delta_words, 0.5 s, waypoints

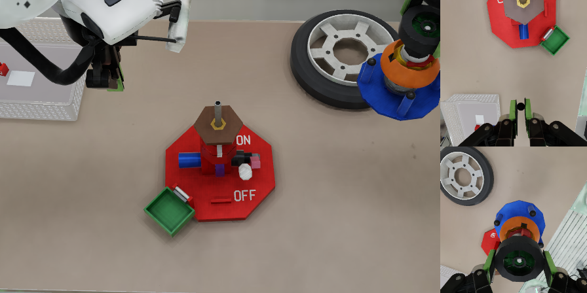R 242 470 409, 0 100 0, 35 0 -94, 63. L -155 588 423, 0 100 0, 0 0 -100, 10. Camera 861, -1 88 47, 100 1 0

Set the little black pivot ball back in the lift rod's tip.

R right 0 ccw 1 close 39 L right 118 near 11 tipaway 0 close 10
